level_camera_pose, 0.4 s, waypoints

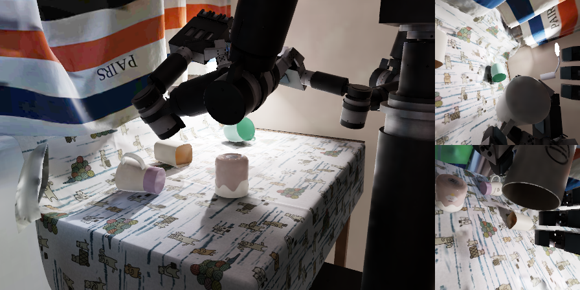R 89 149 1122, -56 68 -48, 40 -29 -87, 60, tips -107 -51 140, -133 -140 132, -99 -150 134, -68 -160 129. L 27 86 1070, 17 82 54, -14 -52 84, 114, tips -112 41 144, -161 175 130, -136 197 130, -109 215 121. Camera 377, 0 26 96, 100 0 0
R522537530444568452540471413060t500500500i500500500m500500500r500500500 L507521518517582554486448584114t500500500i500500500m500500500r500500500

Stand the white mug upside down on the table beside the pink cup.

R522537530444568452540471413058 L507529523518582555485447584114m501499500
